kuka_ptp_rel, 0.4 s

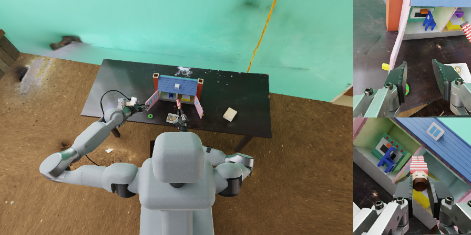R joints -37 58 -45 98 8 -18 59, 550 -23 97, 99 12 7, 5 -77 64, 20. L joints 15 -13 26 -116 -104 31 -14, 529 204 175, 61 -46 -64, -36 -89 29, 31. Camera -142 7 1274, 47 -1 -88, 0 -100 1

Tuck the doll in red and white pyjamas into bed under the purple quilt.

R: PTP_REL {A1 -3.52, A2 4.56, A3 6.88, A4 -0.35, A5 8.09, A6 4.30, A7 1.72}
R: GRIP(7.3)
L: PTP_REL {A1 2.04, A2 5.55, A3 1.52, A4 4.02, A5 19.97, A6 -9.10, A7 22.68}
L: GRIP(31.8)
